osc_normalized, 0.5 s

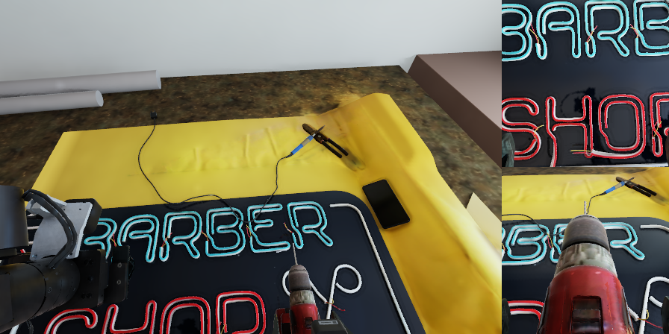R 188 -52 205, 93 -5 -35, -5 -100 1, 98. L 275 272 311, 48 0 -88, -2 -100 -2, 98. Camera 115 49 706, 65 -7 -76, -10 -99 0

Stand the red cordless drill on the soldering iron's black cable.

[-0.004, -0.001, -0.006, -0.002, 0.001, -0.001, -0.18, 0.000, 0.000, 0.000, 0.000, 0.000, 0.000, -0.18]
